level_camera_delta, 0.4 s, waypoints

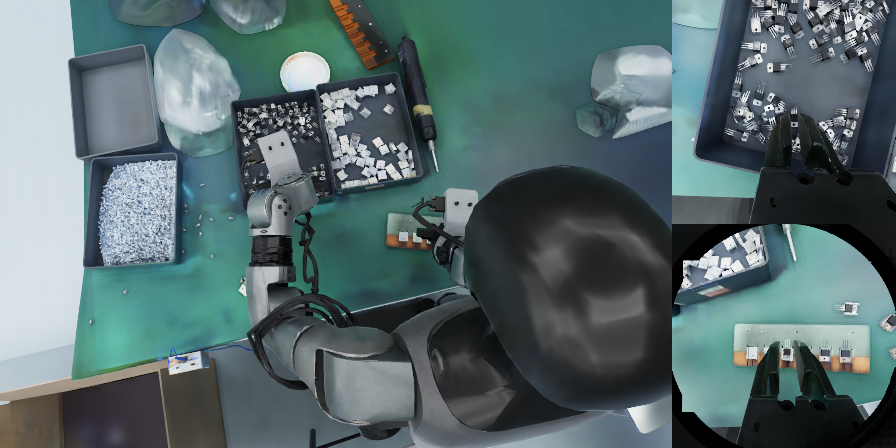R 173 720 189, -7 84 54, 99 13 -7, 15. L -90 739 285, -18 87 47, 94 1 35, 9. Camera 756, 0 96 27, 100 0 0

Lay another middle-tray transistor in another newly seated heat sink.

R537462539519438497499 L508476497502504501493
